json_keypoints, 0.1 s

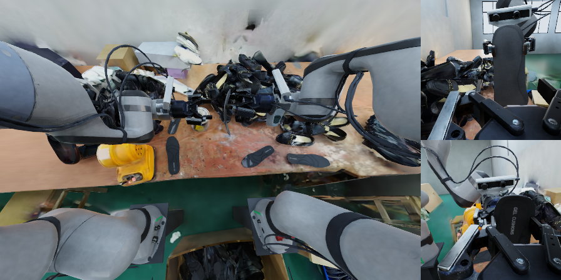R 414 -84 365, 12 99 -4, 99 -13 -7, 56. L 420 -25 320, 0 -100 0, -100 0 1, 88. Camera 66 6 701, 47 -4 -88, -5 -100 2
{"right": {"points": [399.4, -203.5, 369.7, 376.8, -79.8, 367.8, 451.5, -89.2, 362.2]}, "left": {"points": [419.3, 94.7, 320.4, 365.9, -25.6, 320.4, 473.8, -25.1, 319.7]}}

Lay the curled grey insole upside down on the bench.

{"right": {"points": [402.7, -195.3, 368.8, 388.8, -72.4, 377.1, 450.0, -80.9, 374.6]}, "left": {"points": [419.5, 94.8, 320.5, 365.9, -25.4, 320.5, 473.8, -25.0, 319.6]}}
